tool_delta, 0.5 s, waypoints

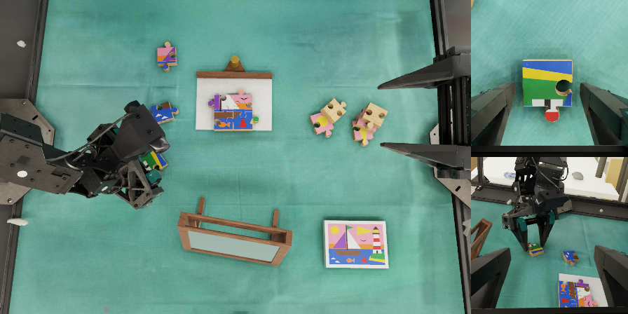R 186 395 128, -100 5 -1, -2 -16 99, 65. L -165 645 114, 32 92 23, 61 -1 -79, 50. Camera 664, 0 98 19, 100 0 0

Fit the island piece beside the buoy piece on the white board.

R500500500 L499500501500499500478
